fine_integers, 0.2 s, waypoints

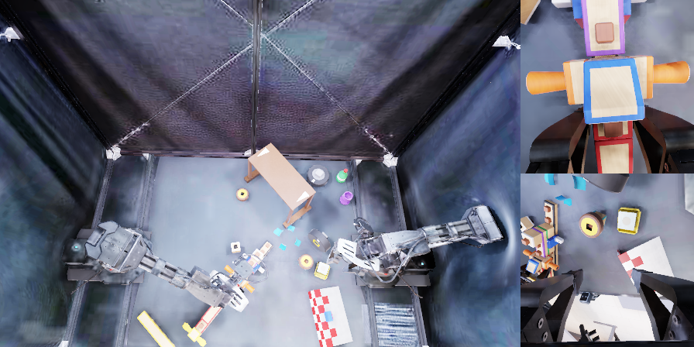R -50 -275 184, -11 41 -91, -33 -87 -35, 57. L -109 61 50, 23 -17 -96, -63 -77 -1, 31. Camera -228 6 1245, 42 -3 -91, 1 -100 3
-4987,-27455,18399,-26986,4364,2426,5685,-10884,6130,5046,28508,-10184,4165,3104

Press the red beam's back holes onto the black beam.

-4984,-27475,18398,-26988,4375,2430,5769,-10865,6149,4897,28547,-10077,4035,1798
